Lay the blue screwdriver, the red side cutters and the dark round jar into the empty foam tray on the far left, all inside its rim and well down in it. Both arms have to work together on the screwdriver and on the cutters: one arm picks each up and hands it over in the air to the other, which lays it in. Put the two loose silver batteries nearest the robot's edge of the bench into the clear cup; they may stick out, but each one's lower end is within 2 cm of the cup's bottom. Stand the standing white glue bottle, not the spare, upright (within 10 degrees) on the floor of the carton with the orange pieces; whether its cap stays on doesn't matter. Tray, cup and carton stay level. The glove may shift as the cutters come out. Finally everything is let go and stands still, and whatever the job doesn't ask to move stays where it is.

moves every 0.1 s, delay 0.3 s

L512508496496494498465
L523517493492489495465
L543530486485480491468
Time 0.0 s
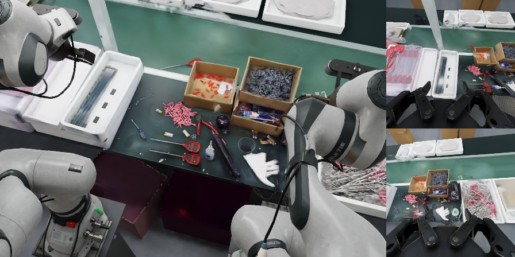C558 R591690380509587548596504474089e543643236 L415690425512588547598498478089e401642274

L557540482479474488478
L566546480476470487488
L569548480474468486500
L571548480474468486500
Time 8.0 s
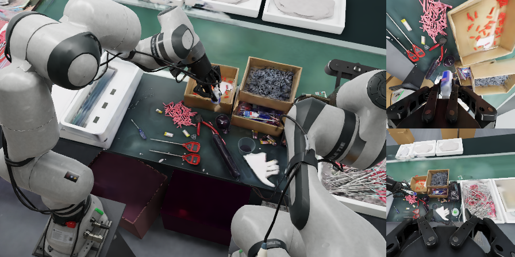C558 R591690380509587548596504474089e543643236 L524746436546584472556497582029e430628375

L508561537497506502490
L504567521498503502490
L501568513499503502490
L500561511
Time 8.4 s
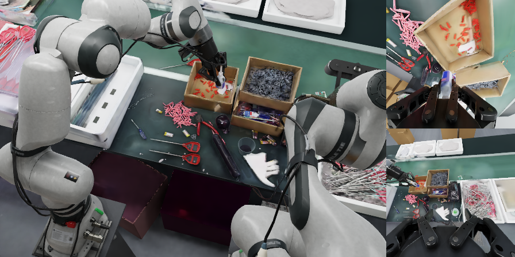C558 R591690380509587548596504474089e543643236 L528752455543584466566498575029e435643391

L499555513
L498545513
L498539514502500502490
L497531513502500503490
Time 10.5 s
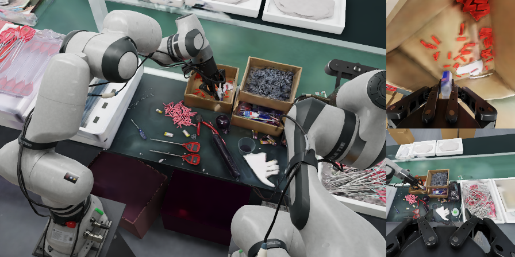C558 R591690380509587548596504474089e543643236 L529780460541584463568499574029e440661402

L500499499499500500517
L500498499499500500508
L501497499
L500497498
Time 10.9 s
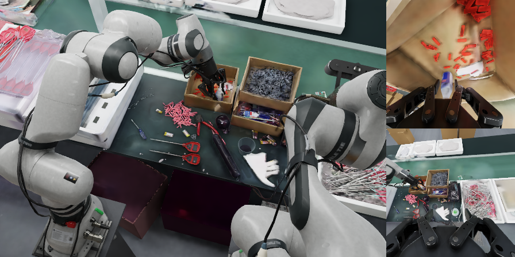C558 R591690380509587548596504474089e543643236 L529781460540584463568500574051e440662402

L500498498
L500498497
L500498497
L500498498
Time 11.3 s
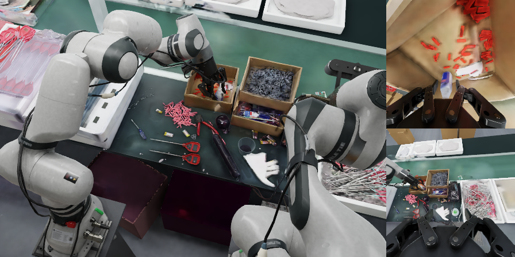C558 R591690380509587548596504474089e543643236 L529781460540584464567500574055e440662402

L500498498
L494486505
L488474510
L479456519
L471441524
L471441517503502501500
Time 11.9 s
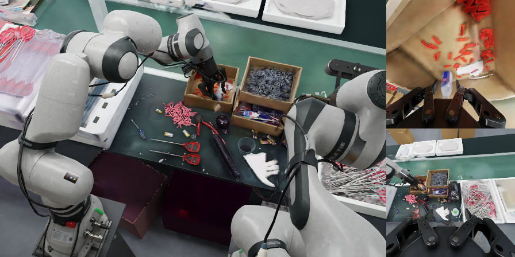C558 R591690380509587548596504474089e543643236 L529779460540584463568501574055e440661402

L474447508504504502500
L482463491512514504500
L489476478518524506500
L495487464523532507500
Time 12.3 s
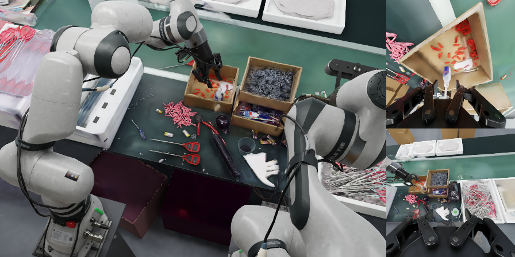C558 R591690380509587548596504474089e543643236 L522764467541583463568500574055e436656401

L499491456526535506500
L500493454528536506500
L498494453529536505500
L495493453529537505500
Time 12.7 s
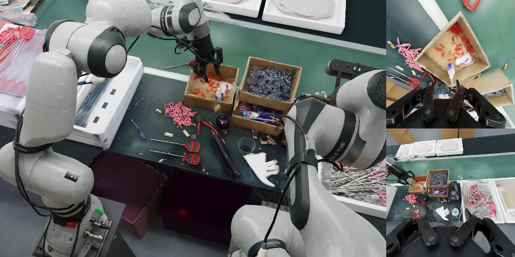C558 R591690380509587548596504474089e543643236 L521756463529590468582494557055e436648395

L493492454528537505500
L492493455528537505500
L493495457528537505500
L494499460527536505500
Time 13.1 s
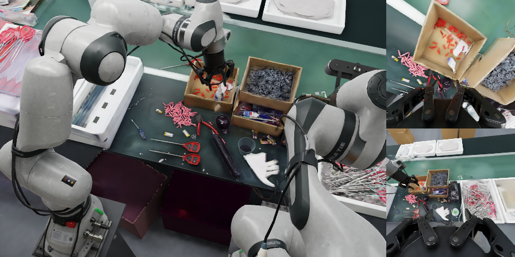C558 R591690380509587548596504474089e543643236 L524755451514598485597490523055e439638384

L496504462525535504500
L499513464518524502500
L503522465510514500500
L505529471505506499500
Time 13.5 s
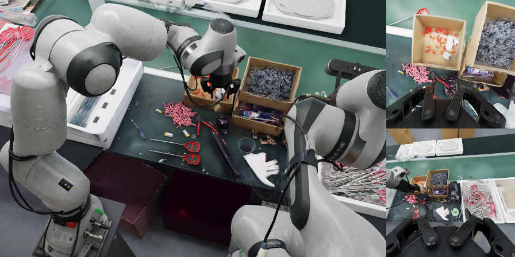C558 R591690380509587548596504474089e543643236 L526754439505600508599496485055e440630372

L508533477503503498500
L507526487502501498500
L505517494
L503509499
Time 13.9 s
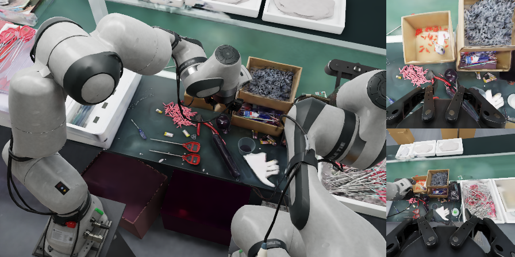C558 R591690380509587548596504474089e543643236 L528760429504598518595501469055e442629368

L502502502502500497500
L502500502502500497500
L503500501502501497500
L501501499
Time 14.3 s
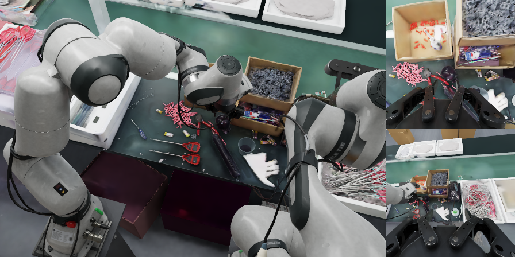C558 R591690380509587548596504474089e543643236 L529766426504598518595502469055e444630369

L499502497
L498501497
L498500498
L498499500
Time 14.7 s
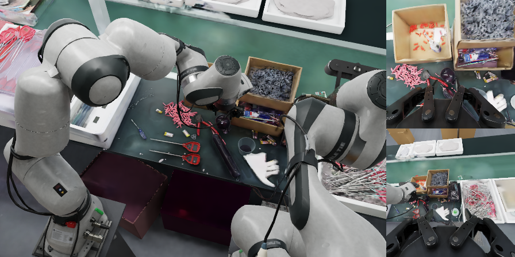C558 R591690380509587548596504474089e543643236 L530766427506598519595500468055e444630369

L499498500
L499498500
L499498500
L499498500
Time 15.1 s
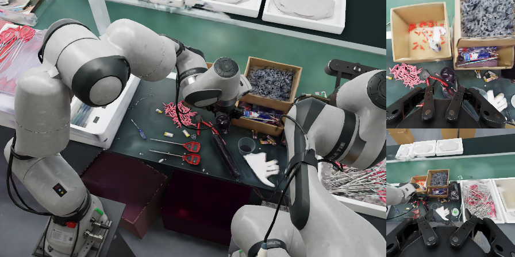C558 R591690380509587548596504474089e543643236 L530766427507598520595500468055e445630368

L499498500
hold
hold
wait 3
L500509503500499501523
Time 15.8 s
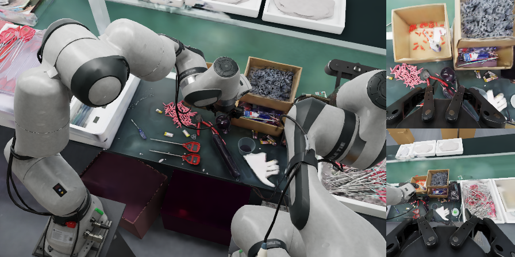C558 R591690380509587548596504474089e543643236 L530766427507598520595500468055e444630368

L500518506500498501523
L501528508499498501520
L504537509499498500511
L508542510
L511545511
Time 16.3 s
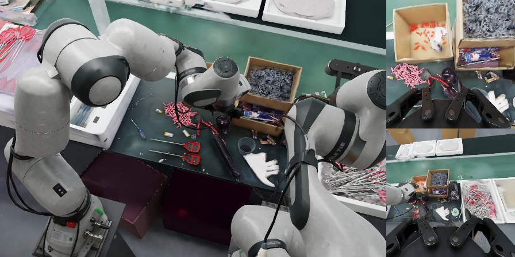C558 R591690380509587548596504474089e543643236 L529767427506598520595501469072e445631369

L513542512
L514539512
L514528510
L513518508
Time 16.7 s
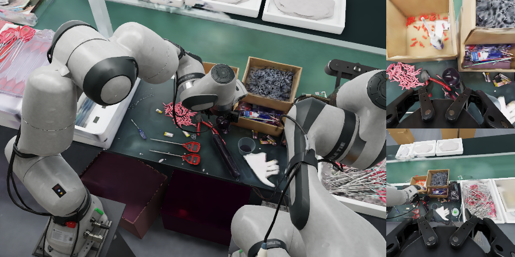C558 R591690380509587548596504474089e543643236 L527777428505598519595501470078e448635372

L510512508
L507510507
L507509507
L507508506
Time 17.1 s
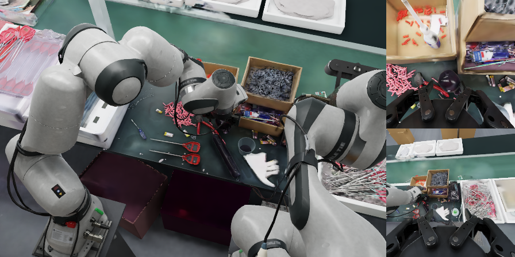C558 R591690380509587548596504474089e543643236 L529783429506598519595500470078e452639375

L507507505
L506506503
L504503501
hold
